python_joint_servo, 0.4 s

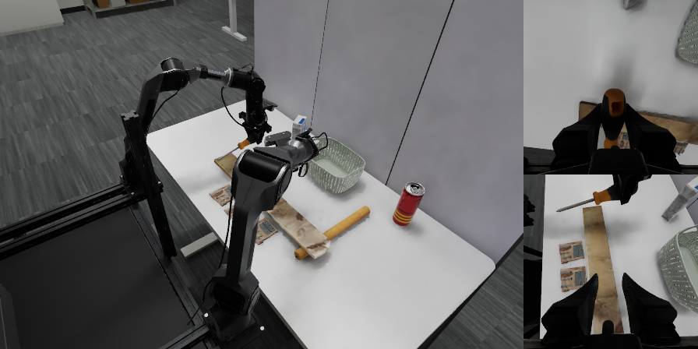R joints 27 105 -73 40 46 -80, 330 -22 142, 8 59 -80, 99 -15 -1, 37. L joints -15 115 -92 0 68 -23, 397 194 109, 1 -1 -100, 19 -98 1, 34. Camera -171 -643 840, 43 61 -67, 82 -58 1
right.servo_j([0.464, 1.841, -1.269, 0.706, 0.811, -1.397])
right.gripper.move(0.037)
left.servo_j([-0.269, 2.009, -1.607, -0.007, 1.194, -0.398])
left.gripper.move(0.034)

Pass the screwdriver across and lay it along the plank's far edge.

right.servo_j([0.466, 1.841, -1.269, 0.710, 0.807, -1.401])
right.gripper.move(0.036)
left.servo_j([-0.337, 1.999, -1.582, -0.001, 1.191, -0.819])
left.gripper.move(0.015)
